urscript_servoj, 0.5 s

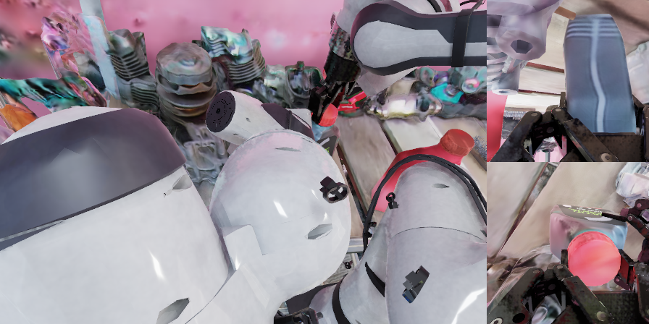R joints 60 -45 -67 -150 -49 119 -4, 395 -356 183, 0 0 -100, -50 86 0, 55. L joints 68 -53 -124 -110 -130 148 97, 379 -328 96, 29 -69 -66, 92 39 0, 64. Camera -107 -6 698, 59 -21 -78, -21 -97 10
servoj([1.0426, -0.7894, -1.1737, -2.6169, -0.8481, 2.0688, -0.0624]) # right
rq_move(94) # right
servoj([1.1884, -0.9249, -2.1688, -1.9159, -2.2681, 2.5757, 1.7002]) # left
rq_move(68) # left

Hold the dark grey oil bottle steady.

servoj([1.0574, -0.7708, -1.2048, -2.6250, -0.8609, 2.1019, -0.0560]) # right
rq_move(208) # right
servoj([1.1887, -0.9271, -2.1666, -1.9164, -2.2685, 2.5702, 1.6973]) # left
rq_move(186) # left
